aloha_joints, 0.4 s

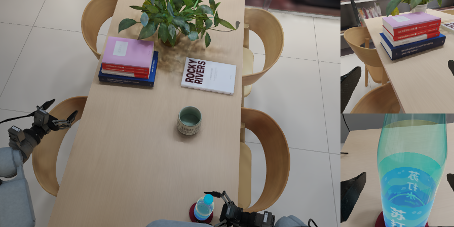R joints -50 -9 -30 131 51 28 -24, 237 -76 99, 23 93 -28, 97 -24 0, 99. L joints 68 -48 -64 -97 -30 31 49, 544 460 161, 89 -36 -27, -37 -93 1, 100. Camera 33 30 1166, 46 3 -89, 11 -99 2
[1.178, -0.839, -1.121, -1.690, -0.532, 0.543, 0.852, 1.00, -0.879, -0.150, -0.526, 2.291, 0.898, 0.485, -0.425, 0.99]

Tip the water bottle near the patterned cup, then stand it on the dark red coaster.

[1.178, -0.839, -1.121, -1.690, -0.532, 0.543, 0.852, 1.00, -0.884, -0.299, -0.570, 2.261, 0.974, 0.649, -0.520, 1.00]
